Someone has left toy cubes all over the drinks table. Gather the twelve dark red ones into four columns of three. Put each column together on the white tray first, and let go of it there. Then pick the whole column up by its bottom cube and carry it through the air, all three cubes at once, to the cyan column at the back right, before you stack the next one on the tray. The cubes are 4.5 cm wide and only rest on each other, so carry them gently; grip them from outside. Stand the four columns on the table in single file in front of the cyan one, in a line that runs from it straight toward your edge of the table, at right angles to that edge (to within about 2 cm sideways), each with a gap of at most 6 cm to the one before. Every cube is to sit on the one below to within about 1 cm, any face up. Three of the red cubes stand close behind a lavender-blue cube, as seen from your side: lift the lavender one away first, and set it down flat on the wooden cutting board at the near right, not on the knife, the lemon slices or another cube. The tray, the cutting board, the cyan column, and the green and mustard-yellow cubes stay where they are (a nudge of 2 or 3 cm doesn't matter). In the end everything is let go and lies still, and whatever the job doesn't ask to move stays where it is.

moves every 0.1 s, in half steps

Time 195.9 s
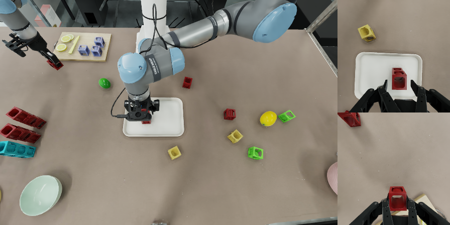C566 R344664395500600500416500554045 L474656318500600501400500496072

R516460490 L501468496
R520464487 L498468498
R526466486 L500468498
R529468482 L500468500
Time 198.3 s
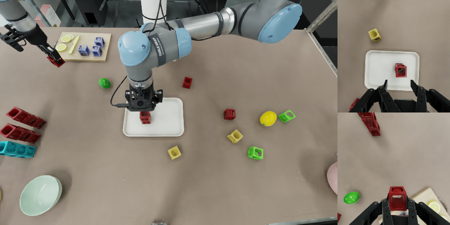C566 R358649387500600500416500554045 L477644322500600501400500496072

R509492495 L504494499
R509492497 L504494499
R509492497 L504494499
R509494497 L504494499
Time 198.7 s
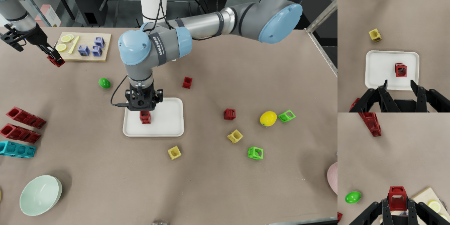C566 R359648386500600500416500554045 L478643322500600501400500496072

R509494497 L504494501
R509494497 L504494501
R507494497 L504496501
R507494497 L504496501
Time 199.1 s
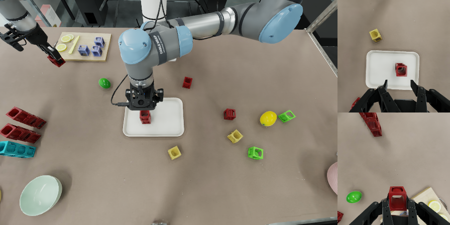C566 R360648386500600500416500554045 L478643322500600501400500496072

R507492497 L504496501
R509492497 L504496501
R507494497 L502496500
R507496497
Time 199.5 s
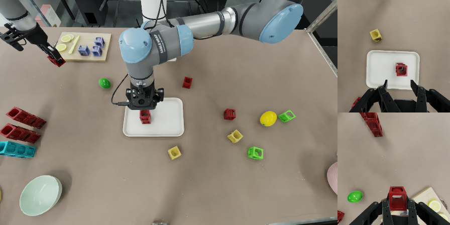C566 R361647386500600500416500554045 L478642322500600501400500496072

R504496499
R504498499
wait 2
L507508507
L530530529500506500500
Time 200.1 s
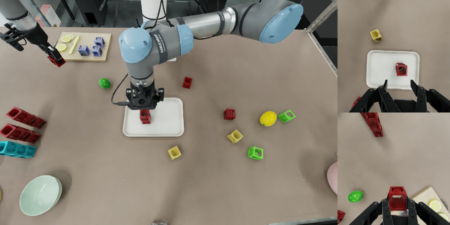C566 R361647385500600500416500554045 L479642322500600501400500496072

L561560562500512500500
L599592604500520500500
L638612646500526500500
L671616680500530500500
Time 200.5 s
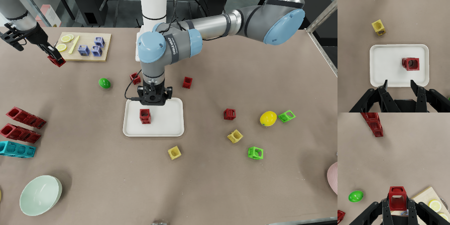C566 R361647385500600500416500554045 L490652333500600501400500503072

L639588649500524500500
L655576663500526500500
L662556670498528500500
L675542682498530500500
